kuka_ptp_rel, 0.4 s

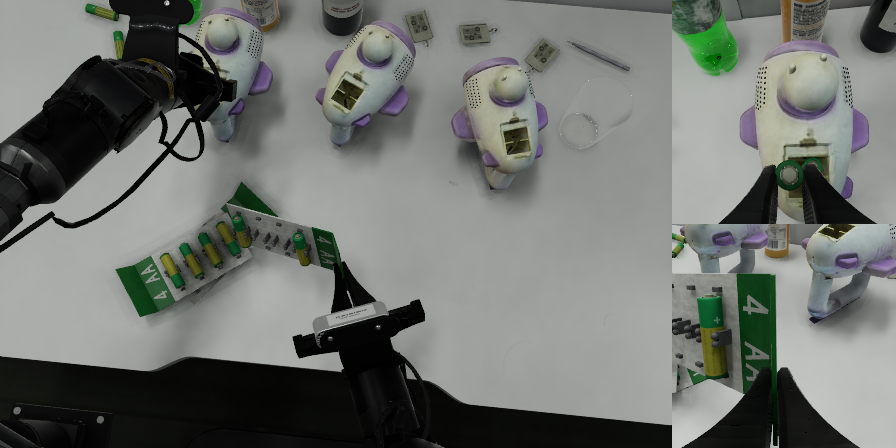R joints 80 107 -28 63 -61 -18, 233 -22 128, 87 37 -33, 39 -92 0, 1. L joints -22 99 -72 22 33 -33, 439 181 189, 59 -3 -81, -6 -100 -1, 12. Camera 101 -30 863, 25 3 -97, 12 -99 0

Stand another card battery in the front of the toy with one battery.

R: GRIP(0.0)
L: PTP_REL {A1 0.58, A2 1.79, A3 -1.06, A4 -0.18, A5 -0.78, A6 0.47}
L: GRIP(5.7)
